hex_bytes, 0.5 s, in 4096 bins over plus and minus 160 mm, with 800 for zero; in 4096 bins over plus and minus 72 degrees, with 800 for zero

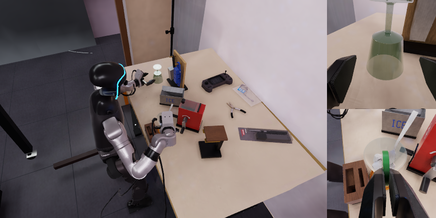R 7 807 579, -12 51 85, 99 3 12, 7. L -90 906 1033, 79 8 60, 61 -1 -80, 81. Camera 965, 0 77 64, 100 0 0

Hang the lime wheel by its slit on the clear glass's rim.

77F802873800800800F17800800800800800800010
